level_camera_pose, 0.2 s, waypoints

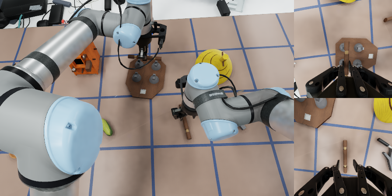R 124 731 253, 0 100 0, 99 0 16, 50. L -48 707 539, 0 100 -1, -13 -1 -99, 18. Camera 798, -5 91 42, 100 5 0
R531683313500600500599500516050 L488677385500600499487499401018

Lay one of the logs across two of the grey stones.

L489679386500600500487500401000
